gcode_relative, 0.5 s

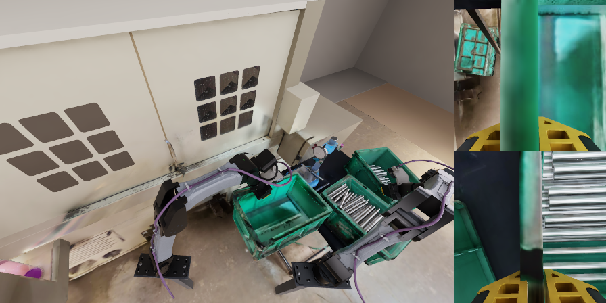R 327 -655 128, 49 10 -87, 19 -98 0, 8. L 253 -83 192, 13 -44 -89, -89 -45 9, 8. Camera -123 56 858, 66 3 -75, 5 -100 1

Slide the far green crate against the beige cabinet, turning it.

T1 G91 G1 X-6.0 Y5.0 Z-3.2 A1.0 B1.3 C-1.4 S0.3
T2 G91 G1 X0.0 Y0.0 Z0.0 A0.0 B0.0 C0.0 S0.0
